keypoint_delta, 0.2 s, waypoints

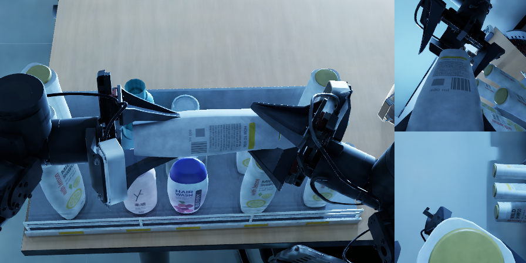R 96 534 333, -88 -3 46, -2 100 3, 80. L -13 539 324, 99 4 12, 3 86 -51, 51. Camera 872, 3 85 52, 100 -4 0

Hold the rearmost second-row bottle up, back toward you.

R500504503496509498497500491 L500496497498464535503526465
